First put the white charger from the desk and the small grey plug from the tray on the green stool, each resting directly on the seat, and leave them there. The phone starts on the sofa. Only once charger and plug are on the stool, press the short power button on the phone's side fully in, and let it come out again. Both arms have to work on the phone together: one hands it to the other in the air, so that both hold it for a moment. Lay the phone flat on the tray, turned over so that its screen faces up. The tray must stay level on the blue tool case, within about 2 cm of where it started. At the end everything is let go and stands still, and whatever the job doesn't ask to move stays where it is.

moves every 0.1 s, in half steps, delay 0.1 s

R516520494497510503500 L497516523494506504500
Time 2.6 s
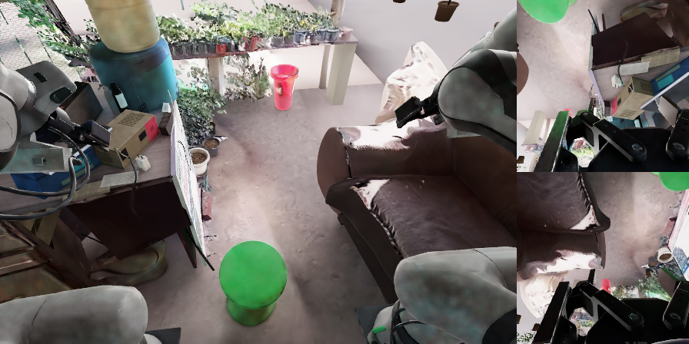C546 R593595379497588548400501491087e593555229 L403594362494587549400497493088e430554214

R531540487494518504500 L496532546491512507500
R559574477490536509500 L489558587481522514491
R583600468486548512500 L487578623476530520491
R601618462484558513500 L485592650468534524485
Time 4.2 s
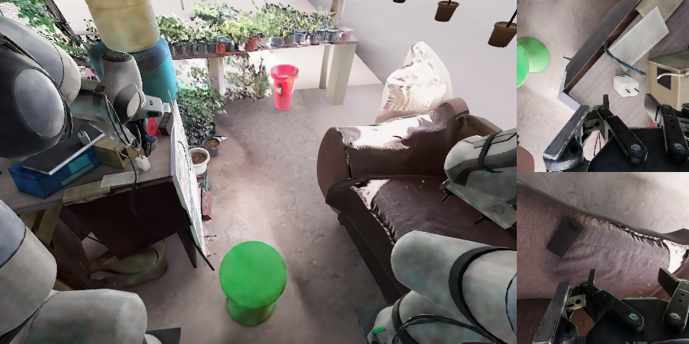C546 R641659357505599513444492583087e581531268 L396648421479597512415476546055e420533306

R613622474477560512500 L479508515500506504500
R593600481481548509500 L484490513502504505500
R575580488486540507500 L486482512503506503500
R548546499491526505500 L488484508503504503500
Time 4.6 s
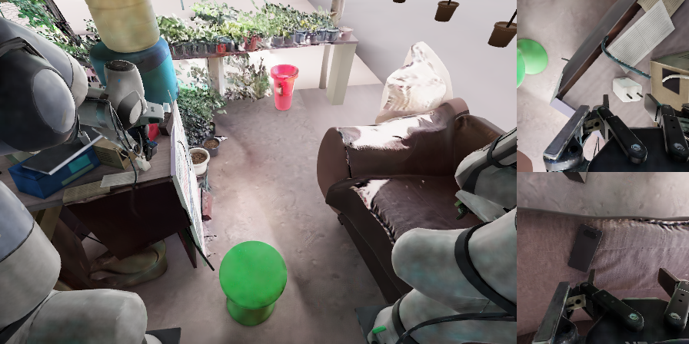C546 R655676352501600501468499595087e596527292 L394653422479597512415476547055e420535310

R528520505497516503500 L489488506
R516502509502510501500 L490490504
R509492508503508499500 L495492502
R506490507504508500500 L497494501
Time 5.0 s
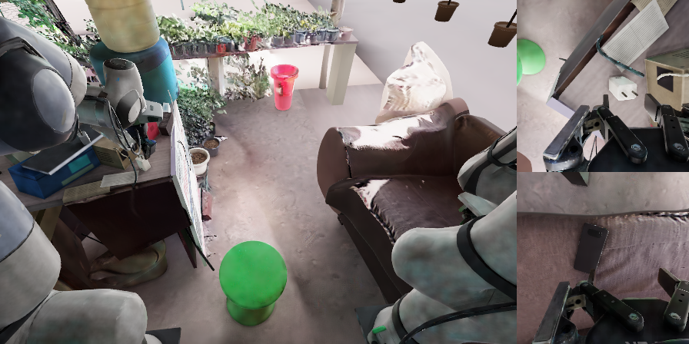C546 R659681351499600498474502597087e602529301 L393652423478597512416475548055e420535310

R504490506503506499500 L501496498
R502492505
R500492504
R499494502
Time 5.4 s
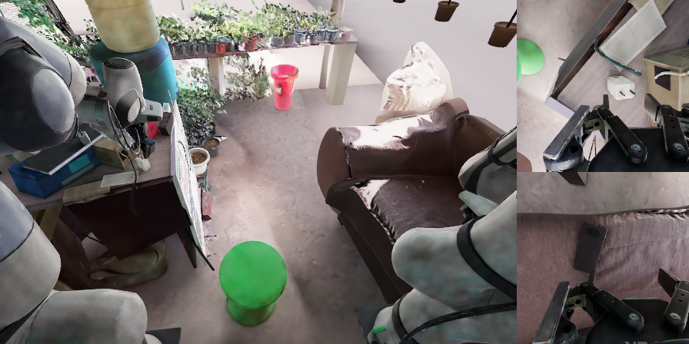C546 R660681352499600498477502597087e602529301 L393651424478597513416474548055e420535310

R499494502
R497494501 L502502496
R497496501 L502502496
R496498498 L502502496
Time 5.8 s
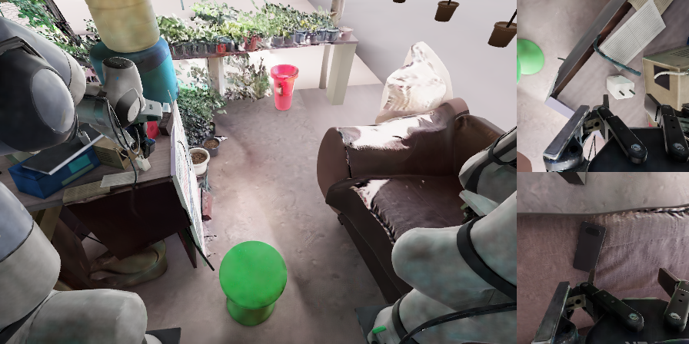C546 R660680352500600499477501597087e602529301 L393651424478597513416474548055e420535310

R496500498 L502502496
R495500496 L502502496
R495502496 L502502496
R495502496 L502502496
R495502496
R495502496
R495502496
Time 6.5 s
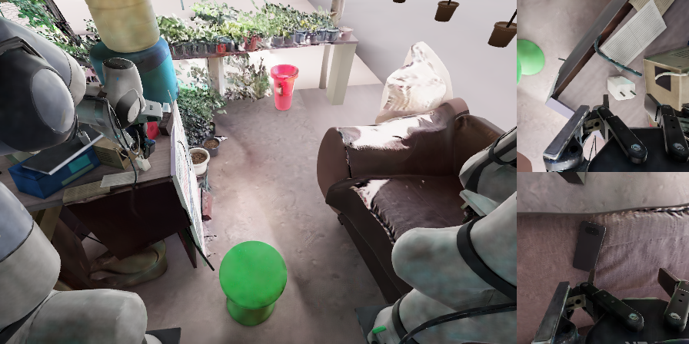C546 R660680352500600499477501597087e602529301 L393651424478597513416474548055e420535310

R496500498
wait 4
L494522504
L491542507
L485556509
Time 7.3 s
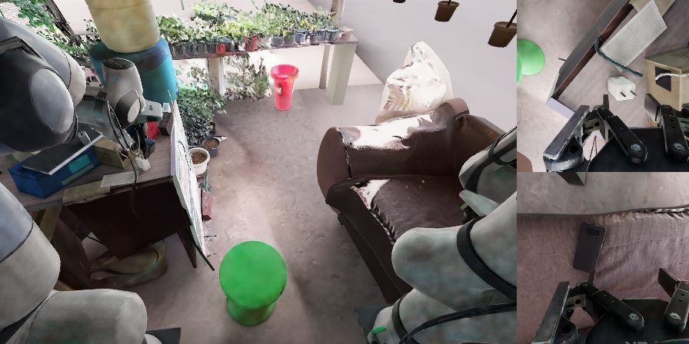C546 R660680352500600499477501597087e602529301 L393652423478597513416474548055e420535310

L481564514
L481562518
L481558520
L486540518
